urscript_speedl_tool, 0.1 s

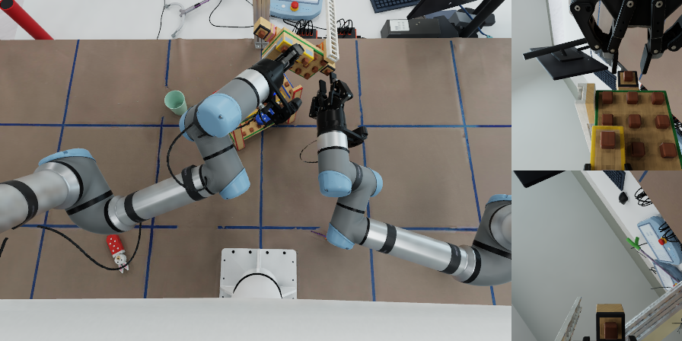R 184 745 439, 1 12 99, -57 82 -9, 37. L 82 642 451, 55 41 73, -53 84 -7, 32. Camera 1103, -2 97 24, 100 2 0

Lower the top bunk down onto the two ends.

speedl(in_tool([-0.194, -0.052, -0.063, 0.00, -0.23, -0.03]), a=5) # right
rq_move(145) # right
speedl(in_tool([0.000, 0.000, 0.000, 0.00, 0.00, 0.00]), a=5) # left
rq_move(255) # left
